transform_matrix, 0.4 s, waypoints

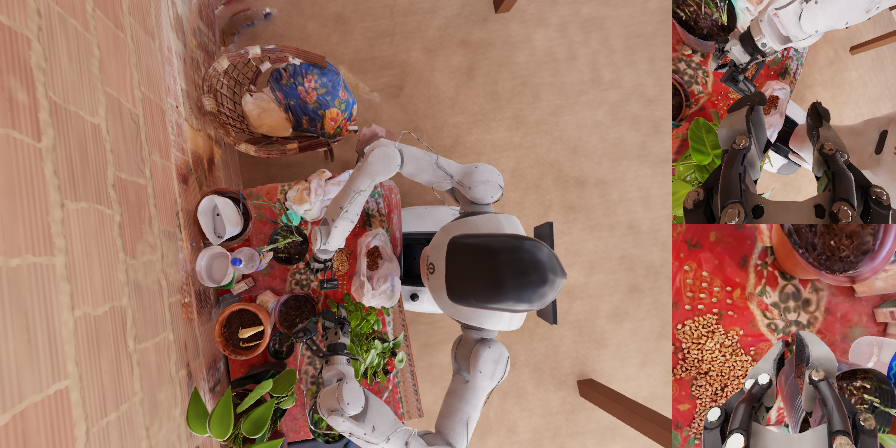R 492 46 155, 22 56 -80, 94 10 33, 9. L 410 126 468, 8 -77 -63, -66 -52 55, 34. Camera 406 -52 1452, 1 -7 -100, -100 -2 0
right matrix: -0.259 0.940 0.222 0.492 0.823 0.095 0.560 0.046 0.505 0.328 -0.798 0.155; gripper: 0.009
left matrix: 0.747 -0.659 0.085 0.410 -0.368 -0.516 -0.774 0.126 0.554 0.547 -0.628 0.468; gripper: 0.034

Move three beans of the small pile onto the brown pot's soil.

right matrix: 0.102 0.909 0.404 0.548 0.760 -0.333 0.558 0.157 0.642 0.249 -0.725 0.158; gripper: 0.002
left gripper: 0.035
